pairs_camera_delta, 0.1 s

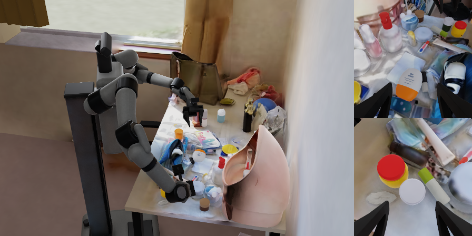R 4 319 1677, -22 20 95, 95 -18 26, 55. L 91 32 1930, 12 88 -46, -99 8 -11, 54. Camera 1287, 0 -83 -56

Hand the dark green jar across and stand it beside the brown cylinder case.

R: position x=-2 y=+2 z=+12 rotation rx=-0.1 ry=+0.1 rz=+0.2 grip=+1 | L: position x=+0 y=+0 z=+0 grip=+1
